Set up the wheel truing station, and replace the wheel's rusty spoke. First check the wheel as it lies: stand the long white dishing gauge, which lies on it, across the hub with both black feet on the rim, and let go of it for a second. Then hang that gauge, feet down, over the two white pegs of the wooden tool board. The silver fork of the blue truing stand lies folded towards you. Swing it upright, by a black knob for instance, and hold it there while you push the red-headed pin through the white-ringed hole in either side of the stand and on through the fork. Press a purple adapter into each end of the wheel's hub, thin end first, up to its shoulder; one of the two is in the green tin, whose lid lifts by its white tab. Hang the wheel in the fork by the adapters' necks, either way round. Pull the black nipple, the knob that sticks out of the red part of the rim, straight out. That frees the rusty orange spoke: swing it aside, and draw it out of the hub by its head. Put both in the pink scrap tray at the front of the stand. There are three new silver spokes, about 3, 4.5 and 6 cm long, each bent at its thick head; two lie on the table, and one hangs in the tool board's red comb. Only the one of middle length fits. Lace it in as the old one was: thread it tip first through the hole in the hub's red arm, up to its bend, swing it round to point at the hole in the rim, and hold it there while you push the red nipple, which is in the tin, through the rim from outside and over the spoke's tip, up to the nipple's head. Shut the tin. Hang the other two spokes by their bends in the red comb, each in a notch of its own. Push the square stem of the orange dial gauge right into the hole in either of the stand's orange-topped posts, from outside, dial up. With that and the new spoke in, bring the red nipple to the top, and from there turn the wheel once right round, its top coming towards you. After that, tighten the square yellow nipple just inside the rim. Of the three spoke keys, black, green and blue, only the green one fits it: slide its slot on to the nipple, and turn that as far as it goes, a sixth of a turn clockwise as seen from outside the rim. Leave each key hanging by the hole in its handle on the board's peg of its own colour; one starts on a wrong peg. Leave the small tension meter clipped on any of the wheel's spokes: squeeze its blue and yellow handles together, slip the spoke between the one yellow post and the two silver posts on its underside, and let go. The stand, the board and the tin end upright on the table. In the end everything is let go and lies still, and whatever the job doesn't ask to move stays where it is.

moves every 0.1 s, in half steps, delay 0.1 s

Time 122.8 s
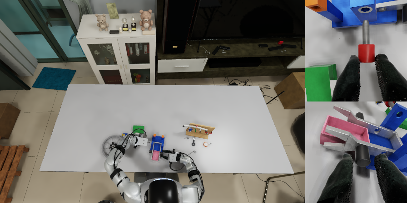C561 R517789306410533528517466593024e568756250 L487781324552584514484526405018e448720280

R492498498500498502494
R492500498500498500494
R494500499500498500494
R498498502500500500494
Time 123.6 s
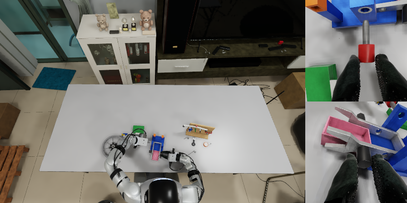C561 R517789305410533528516466593017e568757251 L487781324552584514484526405018e448720280

hold
hold
hold
R500480500
R500460502
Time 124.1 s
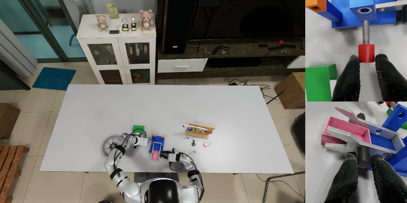C561 R517788305410533528516466593017e568756250 L487781324552584514484526405018e448720280

R500444508
R503440515
R505442526
R505446534
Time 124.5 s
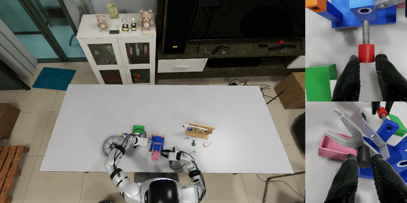C561 R517781307410534527515466593017e570755250 L487781324552584514484526405018e448720280

R507454543
R510460545
R510474537
R510486527
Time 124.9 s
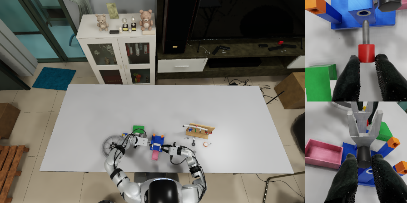C561 R517773314410534528515465592017e571753255 L487781324552584514484526405018e448720280

R510492521
R508494520
R508494518
R508494518
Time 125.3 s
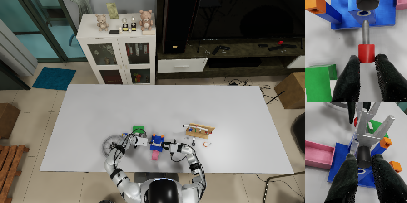C561 R518772317410533527515465593017e571752259 L487781324552584514484526405018e448720280

R507496514
R506496510
R505498505
R505498503
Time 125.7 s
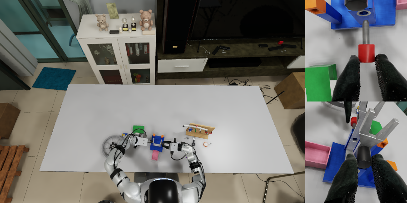C561 R518771319410534527515466593017e571752260 L487781324552584514484526405018e448720280

R505498503
R505498503
R505498503
R505498503
R505498503
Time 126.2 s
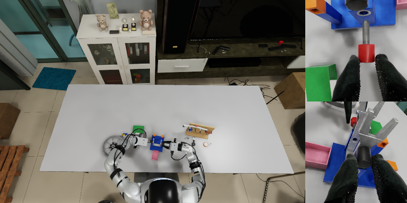C561 R518771319410533527516467593017e571752260 L487781324552584514484526405018e448720280

R503498503
R503498503
R503498503
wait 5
L513498499500504492490
L523496499497506485490
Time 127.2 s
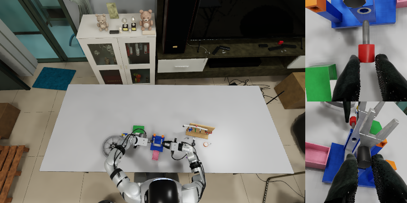C561 R519771319410533528516467593017e571752260 L488781324552584514484526405018e448720280

L527496498499504487490
L525494499499502494490
L521498498
L525496497
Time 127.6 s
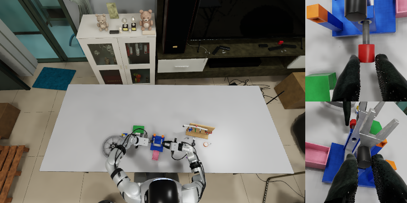C561 R519771319410533528516467593017e571752260 L491781324557581512484526405018e449721281

L525496497
L523496497
L519496498
L519496498
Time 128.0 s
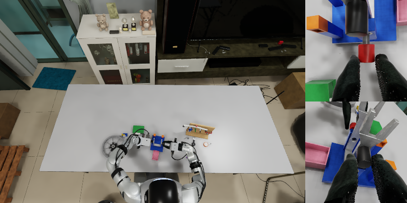C561 R519771319410533528516467593017e571752260 L494781323557581512484525405018e450722282

L519496496
L519496498
L513496499
L509496498
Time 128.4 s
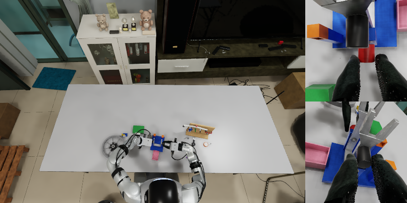C561 R519771319410533528516467593017e571752260 L497781323557581512484526405018e450721282

L504496499
L504496499
L504496499
L504496499
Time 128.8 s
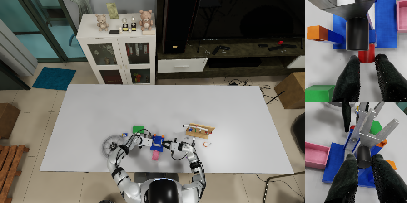C561 R519771319410533528516467593017e571752260 L497781323557581512484526405018e451721282

L504496499
L504496499
L504496499
L502498498
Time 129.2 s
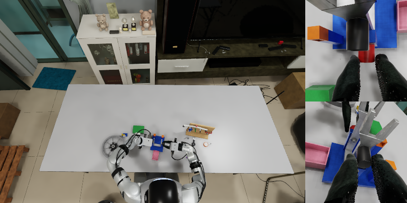C561 R519771319410533528516467593017e571752260 L497781323557582512484526405018e451721282

L502498498
L502498500
hold
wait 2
R498500500500500500514 L502498500500500498514
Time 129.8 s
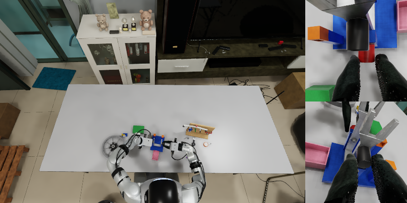C561 R519771319410533528516467593017e571752260 L497781323557581512484526405018e451721282

R498500500500500500511 L502498500500500500511
R498502498500498500506 L500500500500498500509
R499508494 L491506504499496504500
R499508496 L491506502
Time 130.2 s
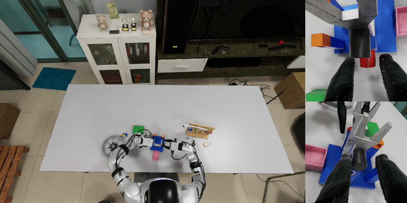C561 R519770320410532529517465592028e571752261 L498780322559580511483526405028e451721282

R499508496 L491506502
R525498489 L484492498
R549488482 L476478497
R569480474494508501500 L475470494
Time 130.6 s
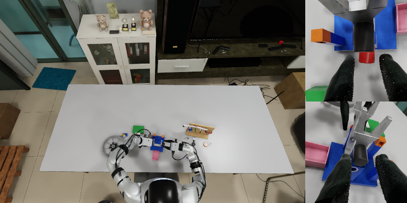C561 R521771318410533527516466593028e572751259 L496780323558581512484526405028e450720282

R572476469489514502500 L485468493
R571480469487518501500 L487472493
R570490471487520501500 L495482497
R570504471485522501500 L500490500
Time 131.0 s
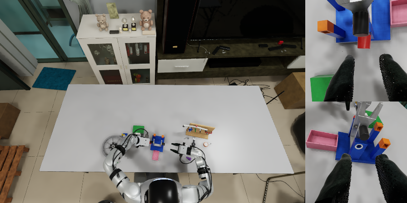C561 R534769312412536532523473594028e579748251 L492775322557581512484526405028e447717280

R574512469484522498500 L504494501
R551506483490514500500 L504494501
R551510481490516500500 L504496501
R561518477488518499500 L504496501
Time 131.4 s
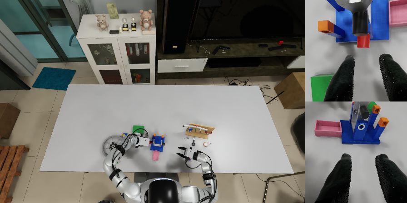C561 R544771307416539538533482593028e582745243 L492775322557581512484525405028e446717280

R577526468484522498500 L502496500
R555514482490516498500
R556516480490516498500
R563524473488518497500
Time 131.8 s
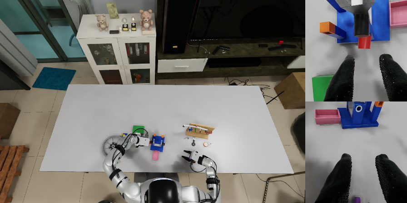C561 R554775303420542543543489590028e583743238 L493774322558581512484526405028e447717280

R572530469484522497500
R556522478488516497500
R547522484493512496500
R540524484493512496500
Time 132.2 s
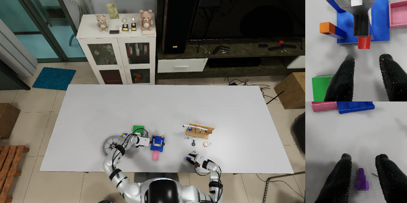C561 R563779298425546547551495586028e584742235 L493774322558581512483526405028e446717280

R539528482492512498500
R533526483492510498500
R530522484492508498500
R525518487495506497500
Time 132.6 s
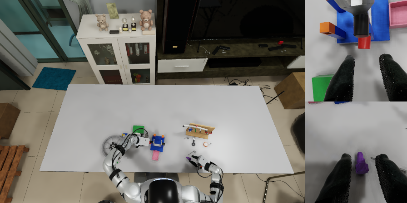C561 R567783296427548549555498583028e583743234 L493774322558581512483526405028e446717280

R521516488495506497500
R521516488497504497500
R521516488495504497500
R521518486495506497500
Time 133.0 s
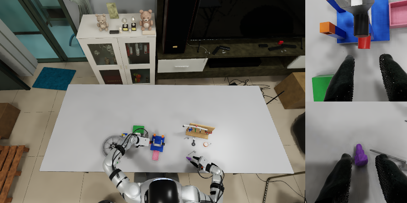C561 R570785295428549550557500582028e583743234 L493774322558581512483526405028e446717280

R517514489495504497500
R512510490
R510506492
R508506492
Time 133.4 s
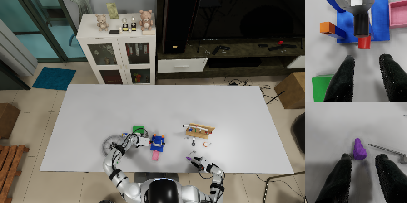C561 R571786295429549551559500581028e583743235 L493774322558581512483526405028e446717280

R508506492
R508506492
R508504493
R505502497
hold
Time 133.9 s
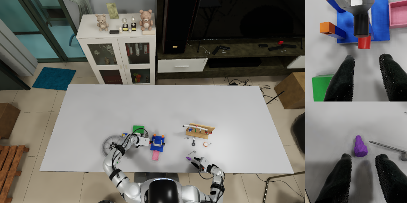C561 R572787294430550551559501581028e583743235 L493774322558581512483526405028e446717280

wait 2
R492508507500490498500
R483514511500482498500
R479518510498478500500
R479520503496484501500
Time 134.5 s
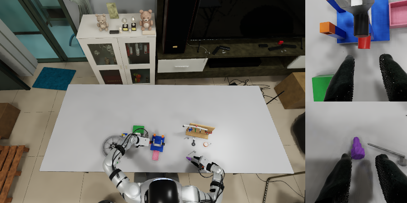C561 R571787296428551547554499584028e583744238 L493774322558581512483526405028e446717280

R481518502498490502500
R481516502498492502500
R485512503500494502500
R485510503
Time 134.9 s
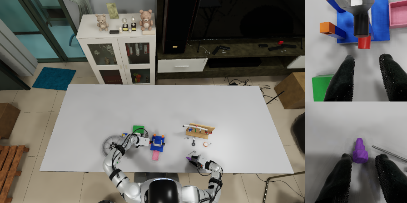C561 R569790297425551542549500587028e582746242 L493774322558581512483526405028e446717280

R483512502
R483510504
R487506503500498500472e503496507
R491502502500498500472e505494505
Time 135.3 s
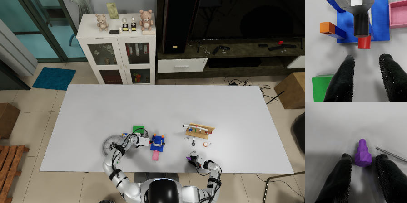C561 R567791297424551540547500588023e581746243 L493774322558581512483526405028e446717280

R493500503500498502482
R491500502499500504482
R493500503499500504482
R496500501
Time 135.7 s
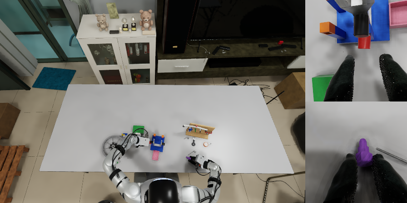C561 R567791297424552540547500588018e582746243 L493774322558581512483526405028e446717280

hold
hold
hold
hold
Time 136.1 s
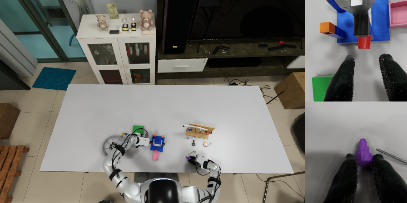C561 R566791297424551540547501588018e582745243 L493774322558581512483526405028e446717280

R500474500
R500450500
R469452503502504500490
R438468511506508501490
R418486508506508501490
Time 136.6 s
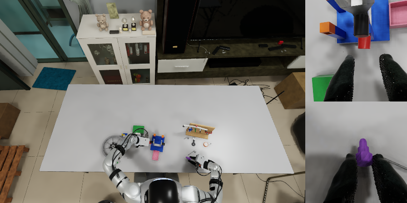C561 R564787296424552540548502588018e584743239 L493774322558581512483526405028e446717280

R416494508506506501490
R415502504504506501490
R416506500502506500490
R443506500
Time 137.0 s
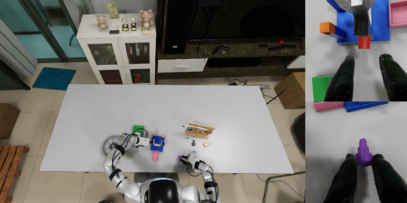C561 R549786298425548546553502585018e582744234 L493774322558581512483526405028e446717280

R443506500502504498490
R439508499502506498490
R431506497502506498490
R442506495
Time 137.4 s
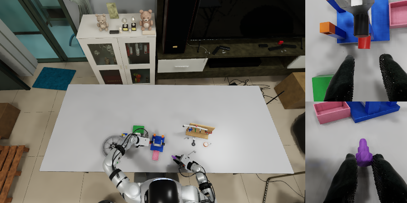C561 R538787298427547549556502583018e579747233 L493774322558581512483526405028e446717280

R464504496
R472506498502500498490
R473508500
R469508499502502500490
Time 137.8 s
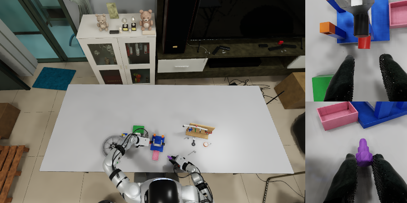C561 R532788298428548550558502582018e577749232 L493774322558581512483526405028e446717280

R476508499
R478506497
R480504498
R484506498
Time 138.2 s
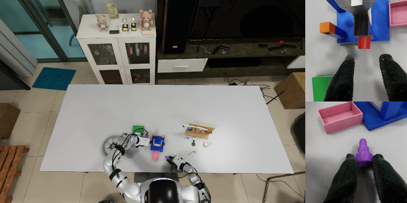C561 R528790298429548551559502581018e575751233 L493774322558581512483526405028e446717280

R490510498
R496512499
R496506499
R496502499
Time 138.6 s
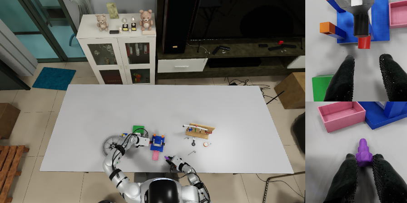C561 R527791298429548551559502581018e574752233 L493774322558581512483526405028e446717280

R497502497502500498514
R497502497502500498511
R497502497502500498509
R494498499
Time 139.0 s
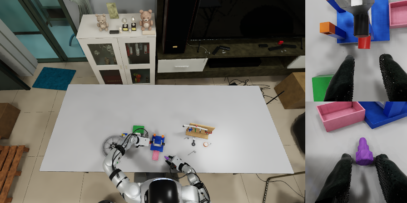C561 R527792298429548552559501580028e574752233 L493774322558581512483526405028e446717280

R496498499
R496498499
hold
hold
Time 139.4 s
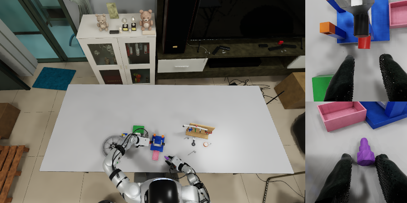C561 R527792297429548552559501581028e574752232 L493774322558581512483526405028e446717279

hold
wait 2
R514490491 L502476482501500506500
R527482479 L503452466502502511500
R538474478 L505440452501504513500
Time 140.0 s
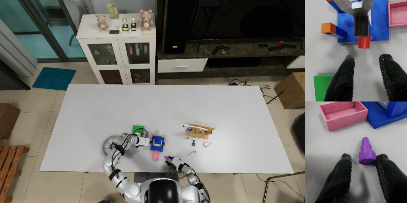C561 R528792296429548552559500581028e574751231 L492771321556582513483527405028e446714279

R551446499503512503500 L519444435498510520500
R567422519505522503500 L528442422496512528500
R568416534505528503500 L535464426497512530500
R561424538505528505500 L532490440497510530500
